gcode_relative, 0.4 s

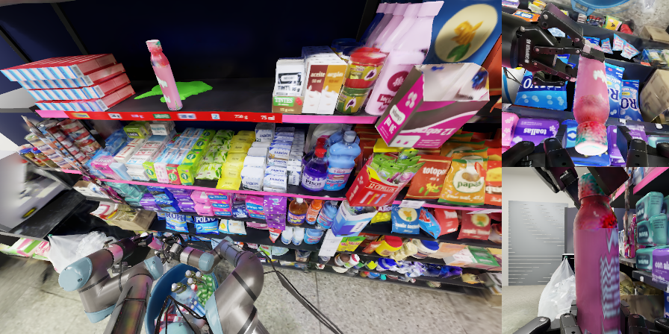R 315 601 898, 14 99 0, 99 -14 0, 44. L 313 598 1023, 67 13 -73, -20 98 0, 58. Camera 80 -16 1773, 69 16 -70, 15 -99 -8

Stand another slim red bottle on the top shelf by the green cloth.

T1 G91 G1 X0.6 Y-0.1 Z-0.1 A0.0 B0.0 C0.0 S4.3
T2 G91 G1 X0.5 Y0.4 Z-0.2 A3.7 B-16.3 C-0.8 S58.2
